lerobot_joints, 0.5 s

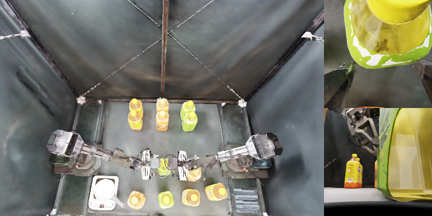R joints 11 -3 38 -19 20 28, -51 -61 116, 1 57 -82, 100 -3 -1, 68. L joints -10 3 34 37 14 -44, -49 18 121, 2 -68 -73, 100 2 1, 69. Camera -214 13 1251, 43 -1 -90, 1 -100 2
{"right_j1.pos": 10.8, "right_j2.pos": -3.0, "right_j3.pos": 38.5, "right_j4.pos": -18.6, "right_j5.pos": 19.6, "right_j6.pos": 28.4, "right_grip.pos": 100, "left_j1.pos": -9.5, "left_j2.pos": 2.5, "left_j3.pos": 33.9, "left_j4.pos": 36.7, "left_j5.pos": 13.9, "left_j6.pos": -43.6, "left_grip.pos": 100}

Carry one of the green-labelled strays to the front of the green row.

{"right_j1.pos": 10.4, "right_j2.pos": -2.2, "right_j3.pos": 39.0, "right_j4.pos": -18.4, "right_j5.pos": 19.2, "right_j6.pos": 27.8, "right_grip.pos": 100, "left_j1.pos": -9.1, "left_j2.pos": 2.9, "left_j3.pos": 34.3, "left_j4.pos": 34.5, "left_j5.pos": 13.9, "left_j6.pos": -41.5, "left_grip.pos": 100}
